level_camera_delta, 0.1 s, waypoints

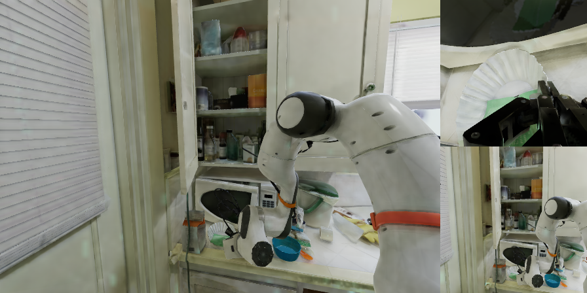R 62 524 730, -18 46 87, 83 55 -12, 4. Camera 550, 0 11 99, 100 1 0

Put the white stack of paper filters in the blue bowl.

R501478476498500500496
